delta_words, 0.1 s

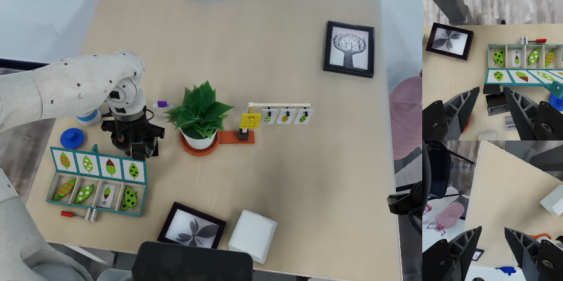R 409 771 239, -8 94 33, -98 -1 -22, 43. L -185 859 383, -4 97 -24, -99 0 15, 46. Camera 988, 0 90 43, 100 0 0

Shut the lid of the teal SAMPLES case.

R right 0 close 1 L down 4 near 1 tipaway 0 open 1
